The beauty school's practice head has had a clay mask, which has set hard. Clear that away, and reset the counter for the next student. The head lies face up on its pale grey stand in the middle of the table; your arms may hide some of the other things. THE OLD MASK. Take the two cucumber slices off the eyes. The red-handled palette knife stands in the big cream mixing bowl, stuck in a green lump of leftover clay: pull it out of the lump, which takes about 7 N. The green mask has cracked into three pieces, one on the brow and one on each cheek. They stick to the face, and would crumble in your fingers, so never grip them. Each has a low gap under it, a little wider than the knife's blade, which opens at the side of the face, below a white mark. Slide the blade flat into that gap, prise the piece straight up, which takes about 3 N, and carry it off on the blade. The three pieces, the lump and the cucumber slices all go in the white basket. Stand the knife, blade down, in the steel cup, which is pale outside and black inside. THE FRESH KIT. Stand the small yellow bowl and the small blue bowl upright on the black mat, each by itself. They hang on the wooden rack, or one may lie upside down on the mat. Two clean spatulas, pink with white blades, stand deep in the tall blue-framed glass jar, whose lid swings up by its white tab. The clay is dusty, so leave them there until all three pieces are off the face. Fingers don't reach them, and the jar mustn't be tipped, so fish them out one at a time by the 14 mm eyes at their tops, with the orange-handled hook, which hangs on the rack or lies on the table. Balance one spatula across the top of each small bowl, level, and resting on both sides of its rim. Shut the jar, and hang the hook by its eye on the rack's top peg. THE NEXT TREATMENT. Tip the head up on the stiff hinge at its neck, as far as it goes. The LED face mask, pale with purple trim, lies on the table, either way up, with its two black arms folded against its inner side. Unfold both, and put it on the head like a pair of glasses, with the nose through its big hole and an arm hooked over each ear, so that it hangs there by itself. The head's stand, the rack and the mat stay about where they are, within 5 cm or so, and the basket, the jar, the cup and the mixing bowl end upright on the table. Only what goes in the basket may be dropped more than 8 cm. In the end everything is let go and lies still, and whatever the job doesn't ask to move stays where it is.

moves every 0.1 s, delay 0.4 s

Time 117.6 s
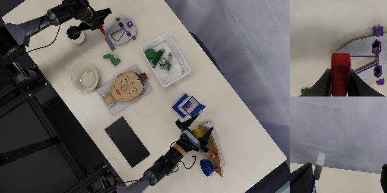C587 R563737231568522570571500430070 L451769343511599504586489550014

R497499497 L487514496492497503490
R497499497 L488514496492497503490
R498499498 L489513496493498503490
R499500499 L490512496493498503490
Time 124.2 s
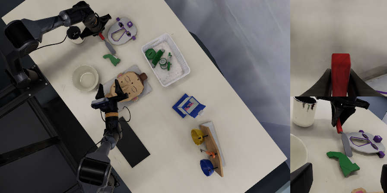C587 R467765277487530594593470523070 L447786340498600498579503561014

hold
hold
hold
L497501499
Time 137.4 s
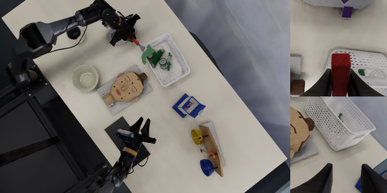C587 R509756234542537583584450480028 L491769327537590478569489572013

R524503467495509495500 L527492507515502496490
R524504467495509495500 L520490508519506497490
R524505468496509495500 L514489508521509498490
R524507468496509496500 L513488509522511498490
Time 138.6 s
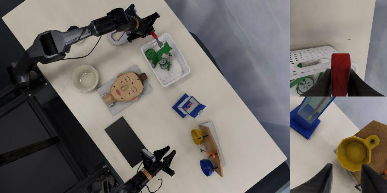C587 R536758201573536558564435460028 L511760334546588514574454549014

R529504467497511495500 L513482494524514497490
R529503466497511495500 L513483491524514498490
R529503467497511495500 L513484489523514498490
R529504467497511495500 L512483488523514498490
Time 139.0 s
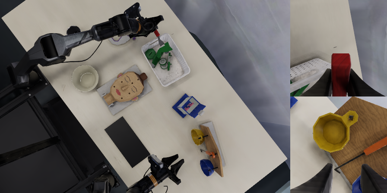C587 R546759190582534547555429456028 L515755337550581530579443522014

R519503477498508497500 L510488491516510498490
R517502479499507497500 L509489491515509498490
R516503480499506498500 L508490491514509498490
R516503479499507498500 L508490491513509498490
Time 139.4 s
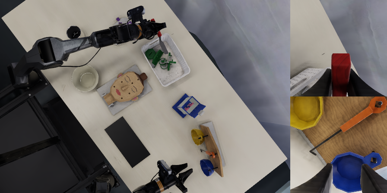C587 R556760180588530536545425452028 L518750335556572541580440496014

R512502484499505498500 L508492491510507498490
R506501490499503499500 L509491489512508498490
R503501494 L509490488513509498490
R501501496 L509490488514509498490
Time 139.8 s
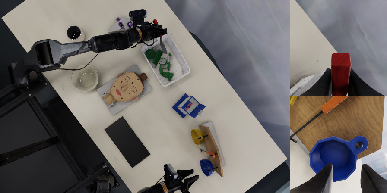C587 R560761174591528530540423451028 L520747335559566547579442482014

R500501497 L507492490509507498490
R500501498 L507493490508507498490
R500501498 L507493489509507498490
R500501498 L507492489511508498490
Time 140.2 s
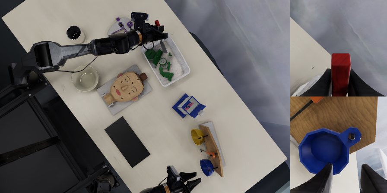C587 R563761172592527527538422450028 L521745333563559550577445469014

L508491487511509498490
L507494488508507498490
L505496490504505499490
L504499492501503499490
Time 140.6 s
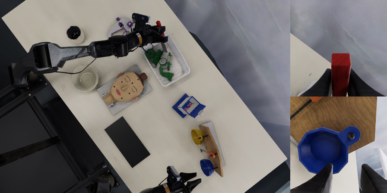C587 R563761171592527527537422450028 L523742332567553553575449458014

L503500492500503499490
L503500492500503499490
L503500492
L503500494
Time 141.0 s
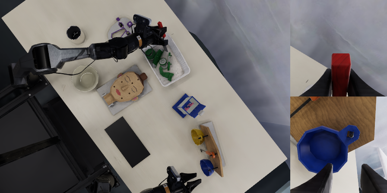C587 R563761171593527527537422450028 L524740331569548554572451451014

L502500495
L501500498
hold
hold
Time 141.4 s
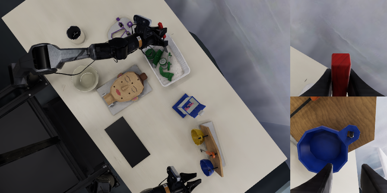C587 R563761171593527527537422450028 L525740330570548552571451450014

hold
R510503502
R521506504
R518505504
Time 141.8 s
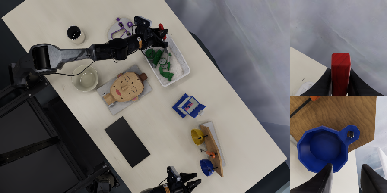C587 R563761171593527527537422450028 L525740329571548552571450449014

R518505505
R517505506501499500500
R517505505
R515504505
R512503506
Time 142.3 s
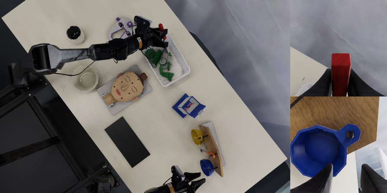C587 R568763171592527527537421451028 L525740329571548552571450449014

R510503505
R507502504
R507502504
R507502504
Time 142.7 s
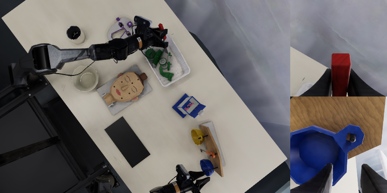C587 R574765172592527527537421451028 L525740329571548552571450449014

R508502504
R507501504
R505500503
R502500503
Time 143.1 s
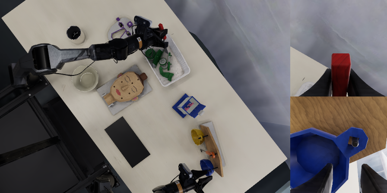C587 R576766173592527528538421451028 L525740329571548552571450449014

R501500503
R500500503
R500499502
R500499502
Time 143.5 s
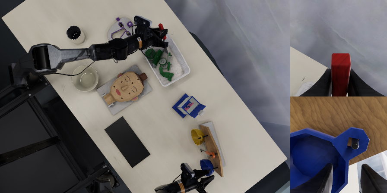C587 R578766173592527527538421451028 L525740329571548552571450449014

R500499502
hold
hold
hold
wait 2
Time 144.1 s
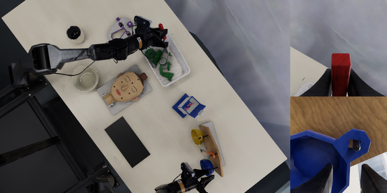C587 R578766174592527527538422450028 L525740329571548552571450449014

R500499500500500499472 L487497503500499502490
R500499500500500499472 L473495506501498505490
R500499500500500499486 L464493509501498506490
L460493513501497507490
L458494516501496508490
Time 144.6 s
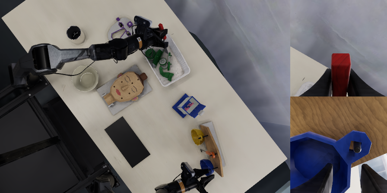C587 R578766174592527527538422450014 L524740329571548552571451449014

L457496516500496509490
L457497514500496509490
R498499500 L457497514500497509490
R491497497 L458498514501497508490
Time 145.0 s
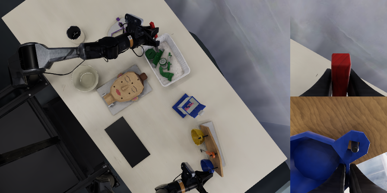C587 R578766174593527527537422450004 L514736330568551553573455449014

R483495496 L458498514501496508490
R473494493 L458499513500496509490
R467492491 L457499513500496509490
R466485490 L457501513500497509490
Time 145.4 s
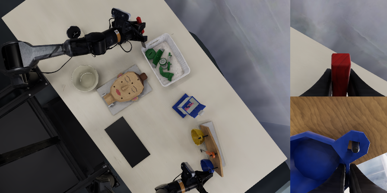C587 R578766174593526527537422450004 L501733334562555555578462451014

R468476491 L456502512500496509490
R472472501499498502497 L456504513500496509490
R473475510500496506497 L456504512500496509490
R475490522500495513497 L457506512500497509490
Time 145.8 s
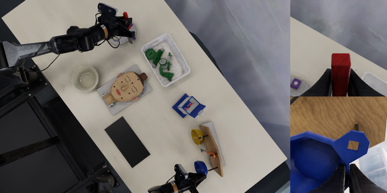C587 R568765171592528527538423449004 L486731338556559558582469453014

R476503531500494517497 L457507512499497509490
R474510535499494520497 L457508512499497509490
R473512534498495520497 L457508511499497509490
R469511530497497520497 L458509511500497509490
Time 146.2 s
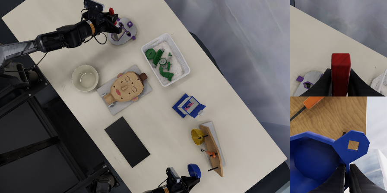C587 R560755173591530529541423451004 L472730342549563561586477455014

R468510526496499520497 L458510510500497509490
R465508521494501519497 L457510511500497508490
R464507518493503519497 L457510511499497508490
R463504513493504517497 L457510510499497508490
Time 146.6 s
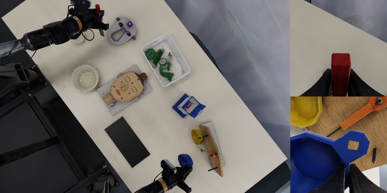C587 R553758184582547534558432455004 L460730345543566562588484456014

R462502509494507516497 L458510510499497509490
R461499503494508515497 L459512509499497509490
R460497500493510514497 L460513509499497508490
R460497498493510513497 L471522506499498506490
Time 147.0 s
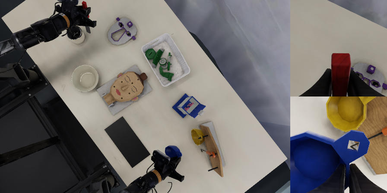C587 R542762193569565532572443461004 L447732349536568564591491458014

R460498498493510513497 L483530503499498504490
R461501501493508514497 L493537500
R462504504493508515497 L497538499
R462507508494507516497 L499541497
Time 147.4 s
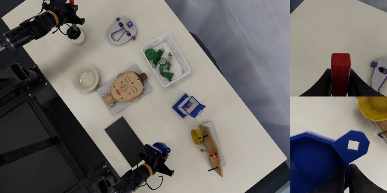C587 R526763196557580521579454460004 L432735352528570566592500461014

R462509510495506516497 L499543496
R463512513495506517497 L499542495
R464514515495505517497 L500541494
R465515516495505518497 L500535494
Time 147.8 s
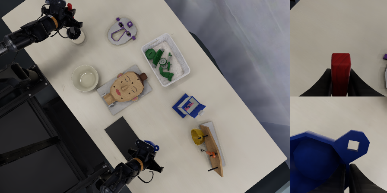C587 R514764198545589512583463459004 L429746352526570566593501463014

R464515516495504518497 L500531495
R464515516495504518497 L500521497
R464515516495504517497 L500513499
R466516515495503516497 L499507499
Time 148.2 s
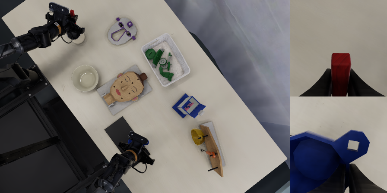C587 R502769204528596506588477458004 L429758350526570566593501462014

R470516513495503515497 L499507499
R477513509496503511497 L498507499
R486514504497502507497 L498507499
R492515501497501504497 L498505500
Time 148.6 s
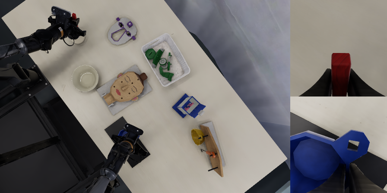C587 R491776210510599502589492456004 L429762349527570566593500462014

R496515499498500503497 L499503500
R497514499
R497512498
R498509497
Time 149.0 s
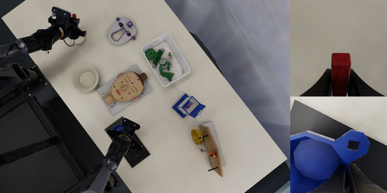C587 R486781213501600499588499453004 L429763349527570566593500462014

R498509497
R498509496
R498510496
R498508496
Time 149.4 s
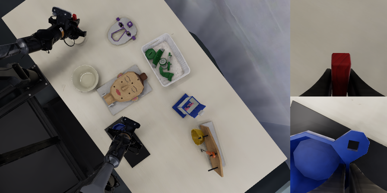C587 R485784214500600499588500453004 L429763349526571566593501462014

R498505497
R498503496
R497502496
R497502496
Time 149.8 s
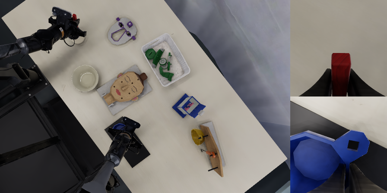C587 R485787213500600499588500453004 L429763349526571566593501462014

R497502496
R498501497
R498501497
R499501497
R499501497
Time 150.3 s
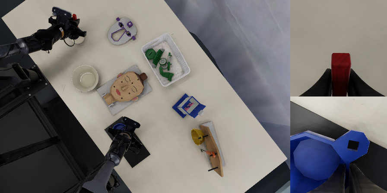C587 R485787213500600499589500453004 L429763349526571566593501462014

R499501498
R499501498
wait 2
R500501499499500500525 L500500500500500500532
R500501499499500500525 L500500500500500500532
R500500500500500500517 L500500500500500500524
R501498501 L500500500500500500505
R501498502
R501498502
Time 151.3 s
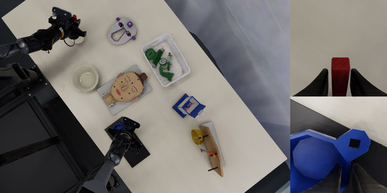C587 R485788213499600498589500454025 L429763349526571566593501462040

R501498502
R501498502
R501498502
R501496502 L498492495
R501494501 L496483490
R501480501 L495476486
R501468501 L493472486
R506466508504500499500 L492471486
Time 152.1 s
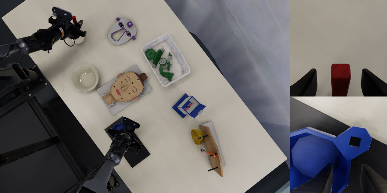C587 R485788213499600498589500454028 L429763349526571565592501462044

R511471513507499498500 L493470486
R519487521512498496500 L496478491
R525500527515497494500 L498487496
R532507531518497491500 L499493500
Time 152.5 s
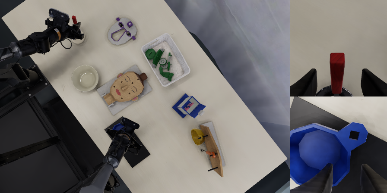C587 R485780213499600499589500454028 L427756344527571565592501462044

R536510531519497489500 L501493501
R538511526517498487500 L500493501
R540509522516499486500 L500493501
R543506518515500484500 L500495501
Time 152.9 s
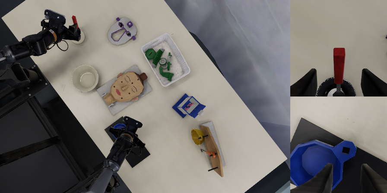C587 R492778220505599513590501457028 L425753341525572565593502462044

R545504514514500483500 L501497500
R546501510512501481500
R547499507511501480500
R547496503510502479500
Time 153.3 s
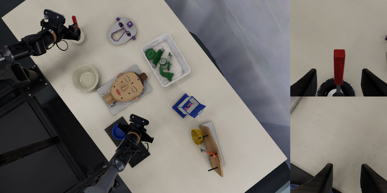C587 R502781226516595528591497459028 L425751341526571566593501462044

R547493500509501478500
R546491495507502477500
R546489491506503477500
R544487486503504476500
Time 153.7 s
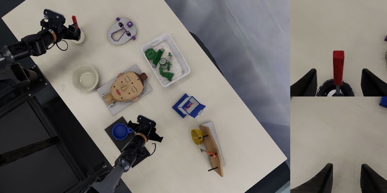C587 R516781229534585540589485457028 L426751341526571566593501462044

R543486483502505476500
R540485479500506476500
R538484476499507477500
R535482472498507477500
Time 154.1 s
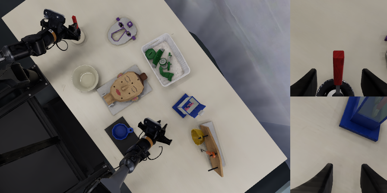C587 R529778228553571546583468454028 L426751341526571566593501462044

R533481470497508477500
R522486478497506483500
R518487480497505485500
R515488480496505487500
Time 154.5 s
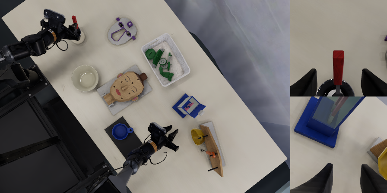C587 R541773221571556542570449450028 L426751341526571566593501462044

R515488479496506487500
R512491482497505490500
R510492484498504491500
R508493486498504492500
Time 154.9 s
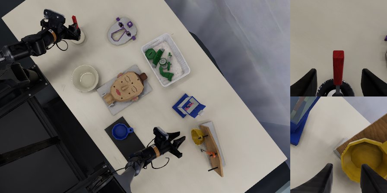C587 R548767214584542536555434449028 L426751341526571566593501462044

R507493488498504493500
R506494489498503493500
R506495488498503494500
R505495488498503494500
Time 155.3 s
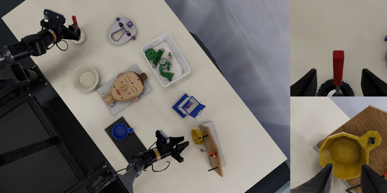C587 R551764210588535532547428450028 L426751341526571566593501462044

R505495489498503494500
R504496492499503496500
R503497494499502497500
R502499495
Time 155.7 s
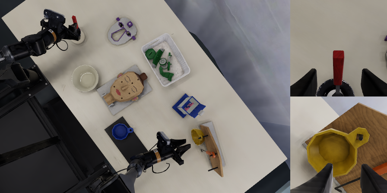C587 R552762207591530528541423450028 L426751341526571566593501462044

R502499496
R502499496
R501499496
R501499497
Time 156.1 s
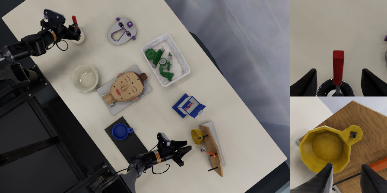C587 R553762206592529527539422451028 L426751341526571566593501462044

hold
hold
hold
hold
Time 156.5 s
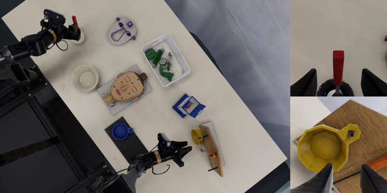C587 R553761205592528526537421451028 L426751341526571566593501462045

R512503503
R521506506
R525505508
R523504510
R519505510500499500500
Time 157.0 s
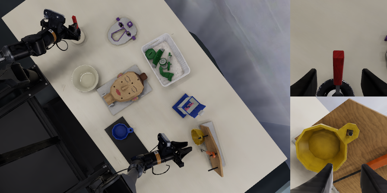C587 R553762205593527526537421451028 L426751341526571566593501462045

R516504509
R514504509
R510502507
R509502506
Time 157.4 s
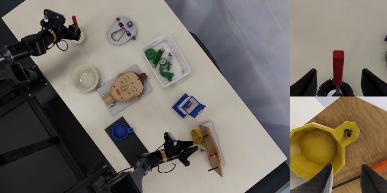C587 R560763205593527524535421450028 L426751341526571566593501462045

R508501506
R509501507
R510501508
R509502507
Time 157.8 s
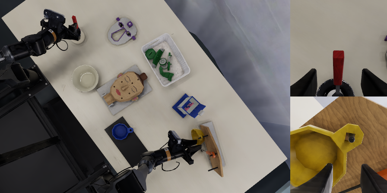C587 R564765207594526524535421450028 L426751341526571566593501462045

R506501506
R504500505
R502499505
R502499505
